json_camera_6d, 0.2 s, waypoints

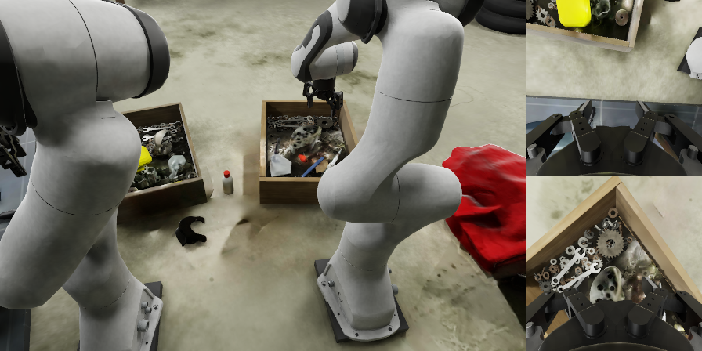R 209 -235 1132, 8 63 78, 78 44 -44, 85. L -594 -33 770, 0 70 71, 47 63 -62, 70. Camera 794, 0 -71 -71
{"right": {"position": [0.209, -0.235, 1.132], "rotation": [0.619, -0.639, 0.457, 0.782, 0.445, -0.437], "gripper": 0.085}, "left": {"position": [-0.594, -0.033, 0.770], "rotation": [0.880, -0.334, 0.337, 0.475, 0.626, -0.619], "gripper": 0.070}}

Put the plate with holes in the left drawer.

{"right": {"position": [0.204, -0.238, 1.147], "rotation": [0.640, -0.632, 0.437, 0.765, 0.465, -0.446], "gripper": 0.085}, "left": {"position": [-0.594, -0.033, 0.770], "rotation": [0.881, -0.333, 0.337, 0.474, 0.626, -0.619], "gripper": 0.070}}
